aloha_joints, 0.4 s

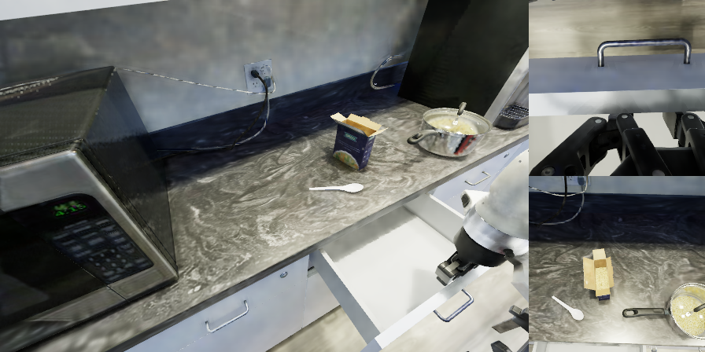R joints 13 10 -7 -164 2 172 7, 341 27 -66, -2 -1 -100, 8 100 -1, 35. Camera 327 460 464, 69 -29 -66, -46 -88 -9
[0.220, 0.169, -0.126, -2.861, 0.034, 3.007, 0.119, 0.39]

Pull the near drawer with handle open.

[0.248, 0.101, -0.142, -2.942, -0.012, 3.037, 0.136, 0.40]
